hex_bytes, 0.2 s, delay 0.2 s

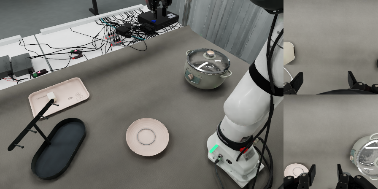R 81 354 844, 6 100 -8, 86 -1 52, 47. L -808 354 243, 0 100 -8, 83 5 55, 89. Camera 779, 0 72 69, 100 1 0

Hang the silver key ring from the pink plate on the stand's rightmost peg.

76F78B8918058077FDBEA800800800800800800005
